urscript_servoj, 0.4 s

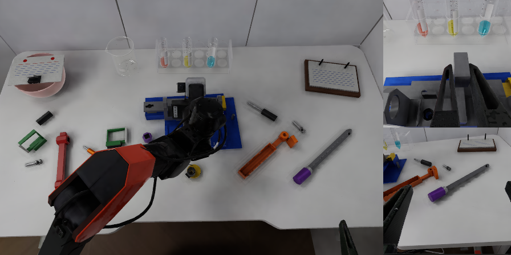R joints 1 2 -1 -1 -1 5, 129 -330 146, 100 -1 -5, -1 -100 -4, 94. L joints -46 133 -84 -30 48 -13, 467 11 120, 97 6 -25, 5 -100 -4, 14. Camera 68 17 696, 46 -1 -89, -1 -100 0
servoj([0.0095, 0.0312, -0.0105, -0.0102, -0.0211, 0.0918]) # right
rq_move(1) # right
servoj([-0.7961, 2.3198, -1.4603, -0.5168, 0.8380, -0.2347]) # left
rq_move(217) # left

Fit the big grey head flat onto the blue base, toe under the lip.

servoj([-0.8044, 2.3289, -1.4885, -0.4836, 0.8611, -0.2463]) # left
rq_move(255) # left
